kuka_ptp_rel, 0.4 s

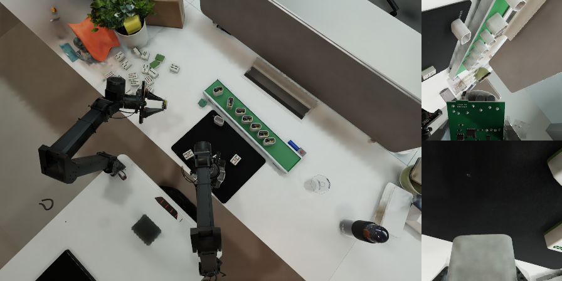R joints 46 119 99 -79 22 -69, 301 -89 80, 17 -37 -91, 89 46 -2, 46. L joints 21 72 48 -18 56 -100, 342 281 194, 67 -63 -40, 70 35 62, 38. Camera 208 -118 1071, 18 16 -97, 68 -74 0

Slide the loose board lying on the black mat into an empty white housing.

R: PTP_REL {A1 -0.07, A2 1.53, A3 -5.95, A4 8.08, A5 -0.42, A6 -0.24}
R: GRIP(34.9)
L: GRIP(25.9)
